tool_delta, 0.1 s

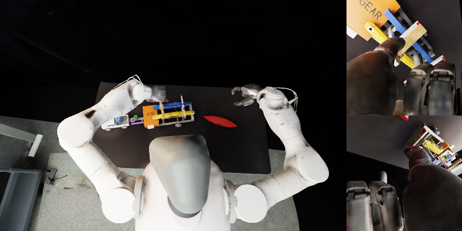R 363 934 437, -36 93 -5, 5 -3 -100, 52, tips -48 -67 196, -45 -131 200, -20 -80 98, 0 -81 92, 18 -88 81. L -76 939 434, -6 94 34, 98 -1 20, 26, tips -42 79 190, -40 118 196, -16 79 100, 3 80 94, 21 85 83. Camera 1156, 0 94 34, 100 0 0

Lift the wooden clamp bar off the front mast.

R500500500500500500503t500499500i500501500 L487501513502501496502m500500500
